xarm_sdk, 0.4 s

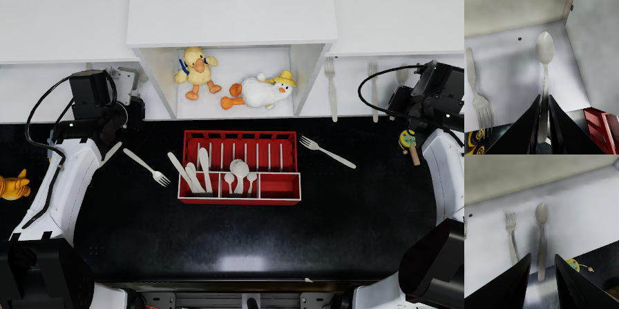R 476 -401 140, 59 -21 -78, -35 -94 -1, 32. L 478 244 132, 62 -13 -77, -21 -98 0, 11. Camera 147 -3 848, 27 2 -96, 0 -100 -2
right.set_servo_cartesian([476.4, -401.1, 140.4, -179.5, -39.0, -20.7])
right.set_gripper_position(297)
left.set_servo_cartesian([478.2, 243.8, 132.3, -179.7, -39.5, -12.5])
left.set_gripper_position(105)

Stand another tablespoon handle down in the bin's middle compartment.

right.set_gripper_position(293)
left.set_servo_cartesian([407.7, 286.1, 142.4, -180.1, -42.0, -29.7])
left.set_gripper_position(64)
